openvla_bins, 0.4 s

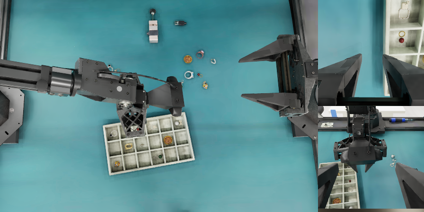R 169 -55 542, -100 3 9, -1 -98 20, 64. L -66 15 744, -1 20 98, 12 97 -20, 24. Camera 794, 0 -20 -98

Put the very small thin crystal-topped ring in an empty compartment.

128 128 128 128 128 128 255 112 86 137 128 130 131 94
